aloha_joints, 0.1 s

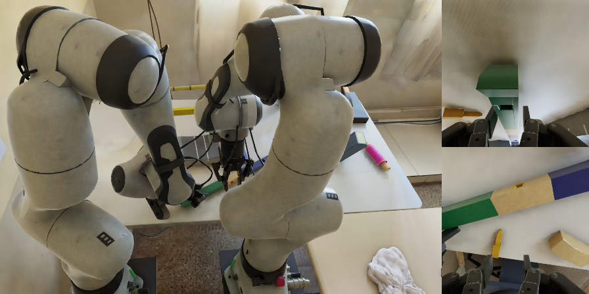R joints -3 0 8 -155 1 127 -5, 265 -172 69, -46 -3 -89, 15 -99 -5, 43. L joints -38 10 2 -162 -149 140 -5, 284 -72 25, 33 -64 -70, 89 45 1, 37. Camera -317 -1 922, 66 -13 -74, -12 -99 7
[-0.661, 0.180, 0.028, -2.834, -2.601, 2.435, -0.081, 0.42, -0.057, 0.008, 0.146, -2.712, 0.025, 2.224, -0.090, 0.49]

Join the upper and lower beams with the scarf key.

[-0.663, 0.189, 0.023, -2.825, -2.600, 2.443, -0.092, 0.42, -0.062, 0.100, 0.137, -2.643, 0.118, 2.138, 0.000, 0.48]
